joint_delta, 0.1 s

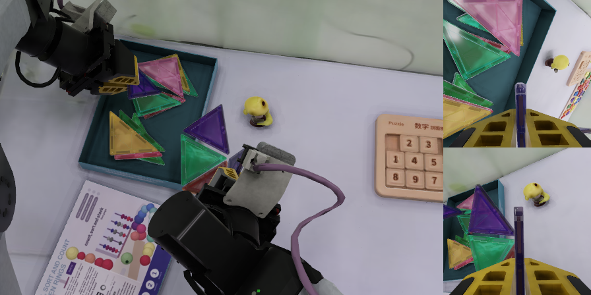R joints 59 81 49 -19 40 64, 269 6 142, 80 6 -60, -18 -93 -33, 5. L joints 7 123 100 -70 42 -9, 413 170 106, 5 -66 -75, 28 -71 65, 5. Camera 56 -2 817, 35 4 -94, 11 -99 0

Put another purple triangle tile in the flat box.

R448518534429374672495 L520548519499528642495
